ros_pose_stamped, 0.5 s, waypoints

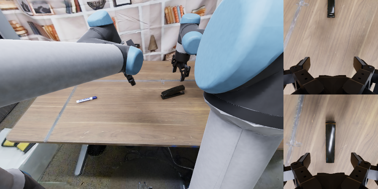R 628 -172 160, -1 0 -100, -94 -34 1, 79. L 535 85 215, 11 -29 -95, -94 -34 0, 85. Camera 28 17 633, 69 2 -73, 2 -100 -1
right_pose: {position: {x: 0.6284, y: -0.1717, z: 0.1601}, orientation: {x: 0.818, y: -0.576, z: -0.002, w: 0.003}}
right_gripper: {position: 0.0788}
left_pose: {position: {x: 0.5354, y: 0.0848, z: 0.2150}, orientation: {x: 0.808, y: -0.568, z: 0.128, w: 0.088}}
left_gripper: {position: 0.0848}

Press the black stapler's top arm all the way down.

right_pose: {position: {x: 0.6294, y: -0.1704, z: 0.1653}, orientation: {x: 0.818, y: -0.575, z: 0.002, w: 0.002}}
right_gripper: {position: 0.0846}
left_pose: {position: {x: 0.5353, y: 0.0848, z: 0.2151}, orientation: {x: 0.808, y: -0.568, z: 0.129, w: 0.088}}
left_gripper: {position: 0.0850}
